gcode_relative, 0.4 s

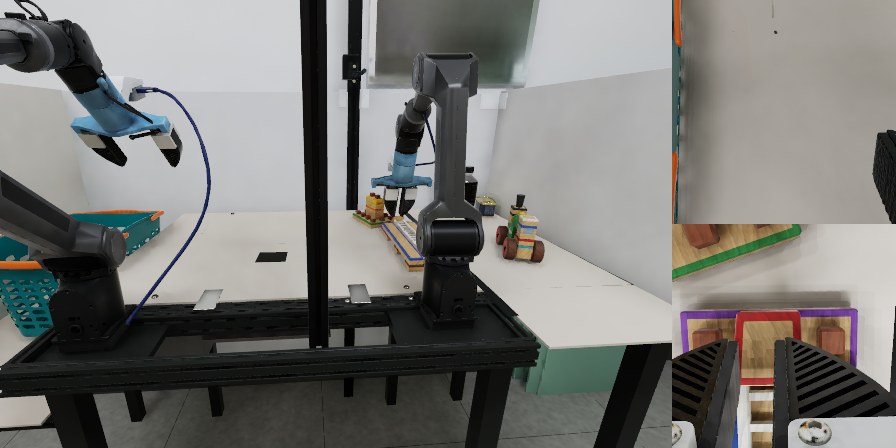R 403 -311 62, 28 0 -96, 0 -100 0, 14. L 219 272 237, 67 -7 -74, -9 -100 1, 95. Camera -494 -54 318, 95 -8 -31, -9 -100 0

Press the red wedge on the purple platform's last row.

T1 G91 G1 X7.3 Y-0.8 Z12.7 A-0.3 B-2.7 C0.0 S13.7
T2 G91 G1 X0.0 Y0.0 Z0.0 A0.0 B0.0 C0.0 S95.5
